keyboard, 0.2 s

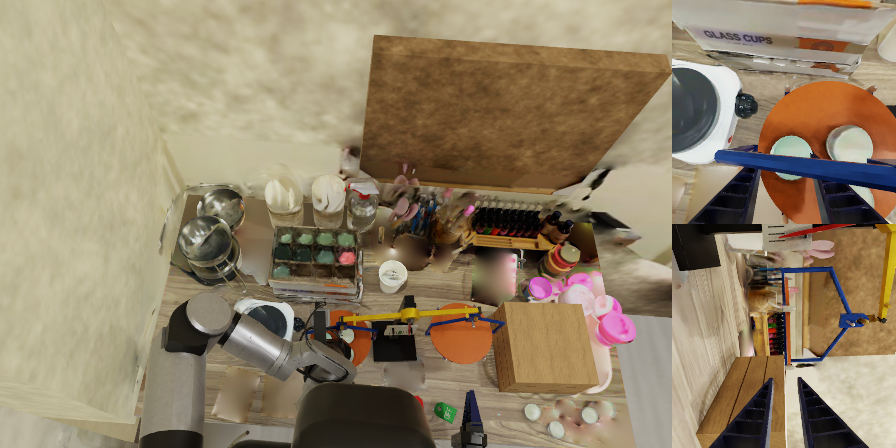R 330 1174 201, 5 0 100, 0 -100 0, 24. L -4 1189 326, -4 82 57, 100 0 7, 46. Camera 1301, 2 88 48, 100 -2 0

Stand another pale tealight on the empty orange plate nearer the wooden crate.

-
